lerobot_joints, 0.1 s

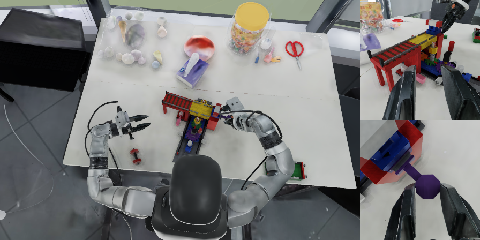R joints -76 -58 47 8 87 74 -7, 358 -143 97, 43 25 -87, 52 -86 0, 24. L joints -16 53 11 9 -44 9 -73, 296 177 159, 43 -90 -10, -90 -43 0, 25. Camera -41 37 993, 39 2 -92, 9 -100 2
{"right_j1.pos": -76.1, "right_j2.pos": -58.4, "right_j3.pos": 46.7, "right_j4.pos": 8.3, "right_j5.pos": 86.8, "right_j6.pos": 73.5, "right_j7.pos": -7.0, "right_grip.pos": 28, "left_j1.pos": -16.2, "left_j2.pos": 53.1, "left_j3.pos": 11.5, "left_j4.pos": 8.8, "left_j5.pos": -44.4, "left_j6.pos": 8.8, "left_j7.pos": -73.3, "left_grip.pos": 29}

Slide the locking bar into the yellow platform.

{"right_j1.pos": -76.5, "right_j2.pos": -57.8, "right_j3.pos": 46.8, "right_j4.pos": 8.6, "right_j5.pos": 86.7, "right_j6.pos": 73.6, "right_j7.pos": -7.1, "right_grip.pos": 12, "left_j1.pos": -16.2, "left_j2.pos": 53.1, "left_j3.pos": 11.5, "left_j4.pos": 8.8, "left_j5.pos": -44.4, "left_j6.pos": 8.8, "left_j7.pos": -73.3, "left_grip.pos": 29}
